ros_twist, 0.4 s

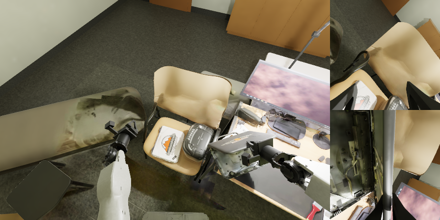R 438 -302 307, 69 24 -69, 65 23 73, 10. L 553 258 249, 93 -12 -35, 16 -74 66, 62. Base. Camera 162 63 996, 54 2 -84, 2 -100 -1

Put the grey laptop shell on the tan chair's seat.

right_twist: {linear: {x: 0.094, y: 0.205, z: 0.067}, angular: {x: 0.02, y: -0.02, z: 0.34}}
right_gripper: {position: 0.000}
left_twist: {linear: {x: -0.032, y: -0.031, z: -0.025}, angular: {x: -0.64, y: -0.20, z: 0.19}}
left_gripper: {position: 0.050}
cmd_vel: {linear: {x: 0.000, y: 0.000}, angular: {z: 0.000}}
